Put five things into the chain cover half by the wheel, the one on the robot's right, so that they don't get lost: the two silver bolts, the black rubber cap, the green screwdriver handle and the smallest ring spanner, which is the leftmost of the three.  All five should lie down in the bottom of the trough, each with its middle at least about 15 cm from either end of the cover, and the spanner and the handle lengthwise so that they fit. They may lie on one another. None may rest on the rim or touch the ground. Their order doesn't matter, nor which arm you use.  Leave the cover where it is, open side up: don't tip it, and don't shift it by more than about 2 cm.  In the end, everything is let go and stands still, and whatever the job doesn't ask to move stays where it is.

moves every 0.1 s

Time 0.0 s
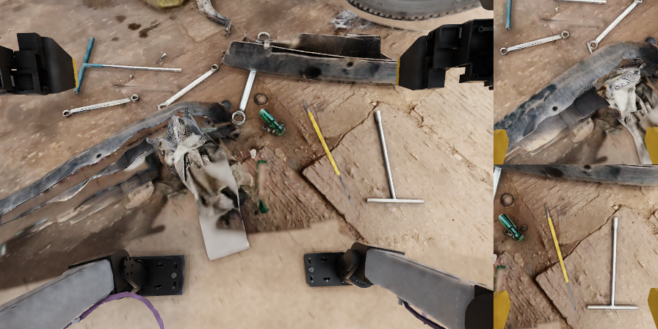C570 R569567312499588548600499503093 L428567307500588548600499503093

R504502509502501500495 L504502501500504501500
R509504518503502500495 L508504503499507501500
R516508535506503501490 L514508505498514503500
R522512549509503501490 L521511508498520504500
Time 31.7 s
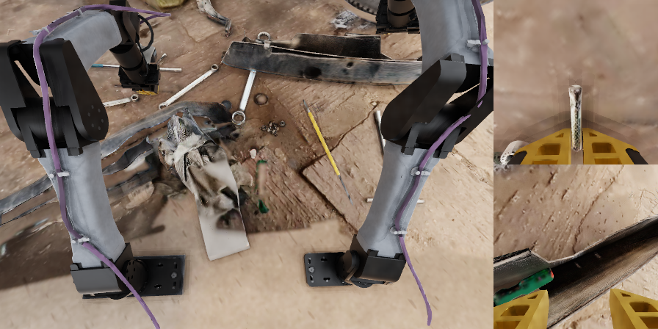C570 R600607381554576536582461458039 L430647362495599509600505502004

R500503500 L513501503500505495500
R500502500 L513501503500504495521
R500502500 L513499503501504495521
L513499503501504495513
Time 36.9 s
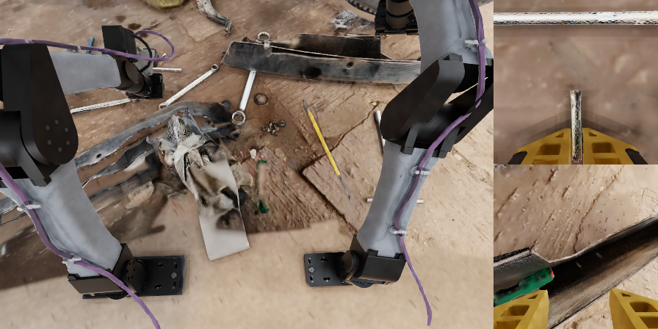C570 R600608381554576535582461458039 L434647364502587549600500496003

R500496500 L496502492497499500500
R500496500 L496502493497499500500
R500496500 L497502493497499500505
R500497500 L498502495
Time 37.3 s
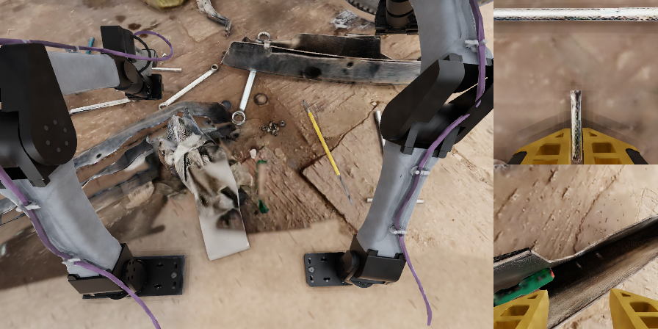C570 R600608381554576535582461458039 L434647363502588548600499497004

R500497500 L498502495
R500497500 L498502495
R500497500 L498502496
R500498500 L499502496
L499502497
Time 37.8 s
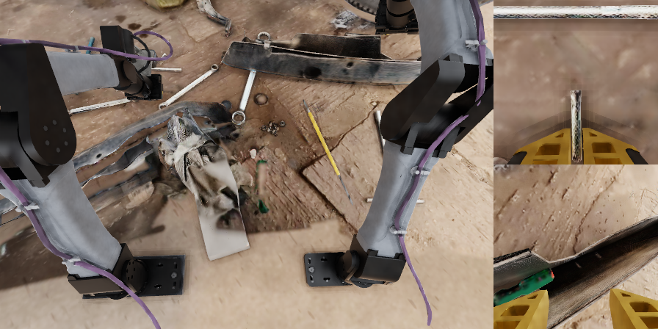C570 R600608381554576536582461458039 L434647363502588548600499497004

L499502497
L499502497
L499502497
L499502498
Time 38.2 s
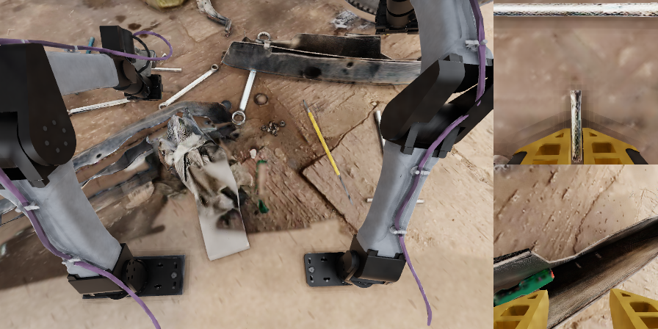C570 R600608381554576536582461458039 L433647362502588547600499497004

L499502498
L500502499
L500502499
L500502499
hold
L500502499
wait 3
R491497497501499504500 L500496499
R483495493501497508500 L500492499
R467492487501495516500 L500487499
R452484483502493522500 L500481502
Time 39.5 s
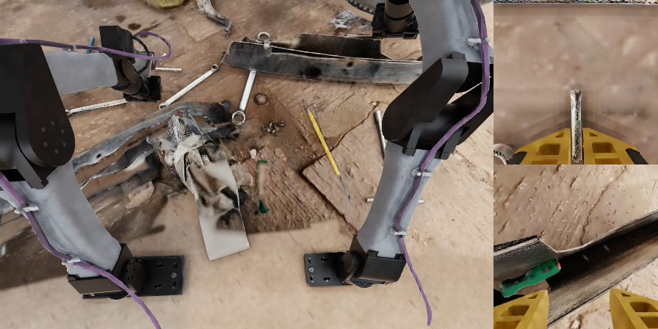C570 R596610379548581535585466461039 L433647360501590544600500498004

R435473478504492529500 L502469505
R422469474504491534500 L503457510505501500500
R414471469501492539500 L509437514511505499500
R412475467498492541500 L514418523518508499500
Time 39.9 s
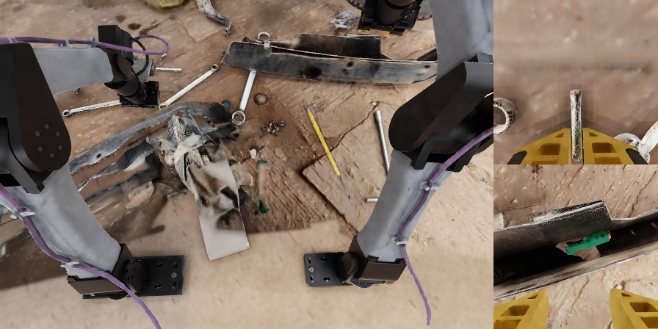C570 R576601373520589541594494467039 L433646352501595531600500498004

R411481465494492543500 L527396531529515498500
R411482463491492543500 L539383537538522496500
R411479461488493544500 L554387535543529495500
R410475460487493544500 L570401528543535494500
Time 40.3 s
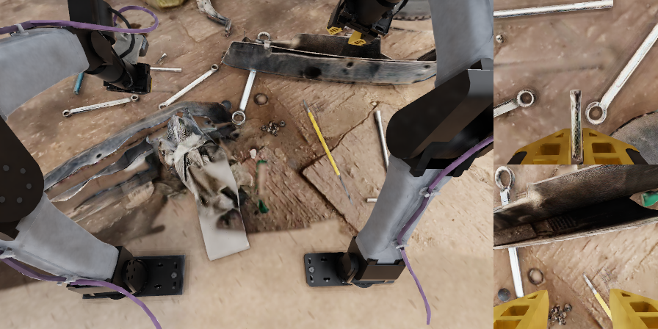C570 R553598365484593534592527472039 L437624350505590544599501485004

R411468460487493543500 L581422525543538495500
R411465460486493543500 L583430528545539494500
R415462461485492541500 L584431530548539494500
R418460462485492540500 L584427531551540492500
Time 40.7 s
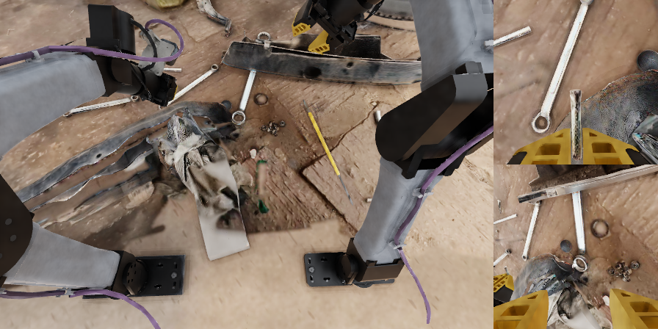C570 R528593357450584520579554472039 L456622345523583551589502455004

R427470469487493533500 L586422531554540491500
R435485474487495527500 L588419528556540490500
R452495481490496519500 L587417526556539490500
R465496489495498514500 L585415522556538489500
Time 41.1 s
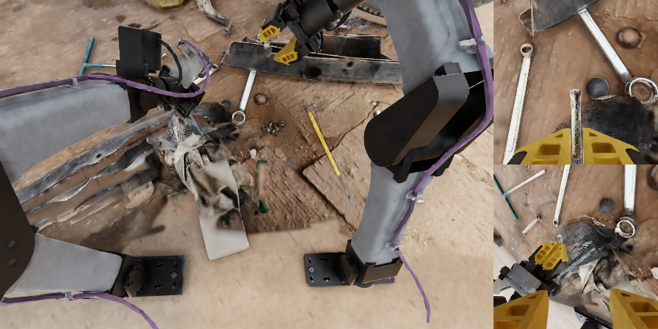C570 R511593350434574506569564467039 L475621344543570557572512431004

R478488497501499510500 L576414521553534489500
R486484499503500509500 L569417518550530488500
R489482498503499508500 L558423517544525488500
R490483496503498507500 L550430514539521489500
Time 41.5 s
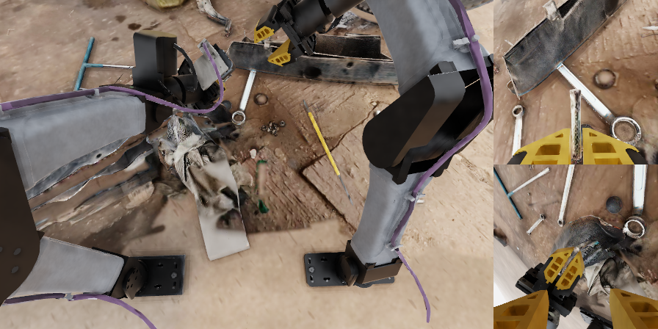C570 R509594351432573507567566465039 L488614346558555561557526422004

R491484495502498507500 L539437513533517489500
R491484495502498507500 L533442512529514490500
R492485495502498506500 L529445511526512490500
R494489496502498504500 L528446511525511490500
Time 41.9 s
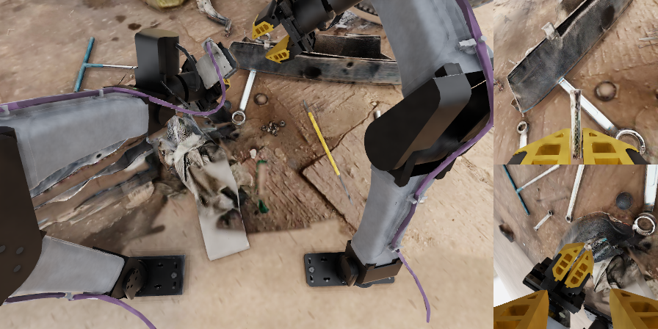C570 R508590350429570507564569468039 L490612346561550562554530422004

R496496498 L528447510524511490500
R499502499 L527448510524511491500
R500504500 L524450510523510491500
R501503501 L518454512521507492500
